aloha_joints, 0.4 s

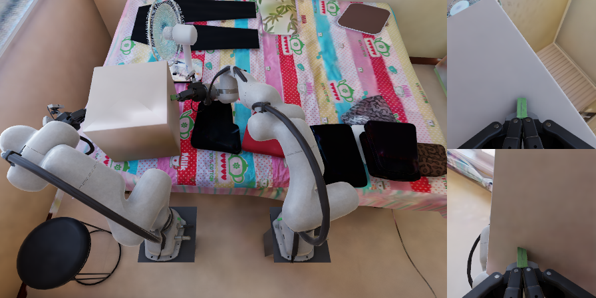R joints 20 68 9 -64 96 75 -64, 522 262 248, -48 79 39, 22 54 -81, 0. L joints 69 52 -8 -92 -74 61 79, 470 619 242, 51 -79 33, -54 0 84, 0. Camera -195 35 1133, 45 -1 -89, 0 -100 1
[1.202, 0.900, -0.144, -1.597, -1.284, 1.071, 1.382, 0.00, 0.349, 1.186, 0.163, -1.109, 1.679, 1.311, -1.124, 0.00]

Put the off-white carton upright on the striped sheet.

[1.159, 0.965, -0.160, -1.566, -1.240, 1.017, 1.442, 0.00, 0.396, 1.250, 0.171, -1.030, 1.681, 1.333, -1.139, 0.00]
